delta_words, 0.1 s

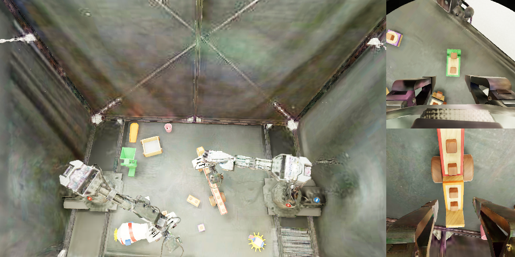R 80 1119 363, -5 98 21, -94 2 -33, 44. L -107 1161 38, 14 97 -20, -79 -1 -61, 51. Camera 1244, 1 90 44, 100 -2 0

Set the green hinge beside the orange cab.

R right 0 open 1 L right 1 down 4 near 8 tipnear 1 cw 1 tipright 1 open 1
